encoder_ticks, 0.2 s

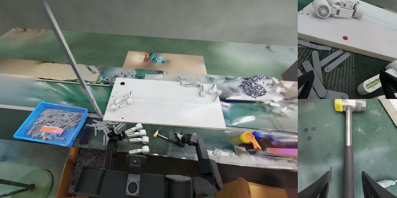R joints -18 43 18 -81 -45 62 50, 401 -265 40, 22 59 -78, 93 -36 0, 47. L joints -5 1 6 105 15 2 -34, 438 227 56, 92 -2 -38, 10 -96 28, 99. Camera -66 -61 1167, 62 4 -78, 8 -100 2
1839,2538,2254,1131,1540,2758,2614,47,1996,2060,2118,3241,2223,2072,1666,99

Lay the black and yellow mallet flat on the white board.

1842,2546,2247,1131,1545,2757,2611,48,1995,2058,2119,3236,2225,2070,1670,99
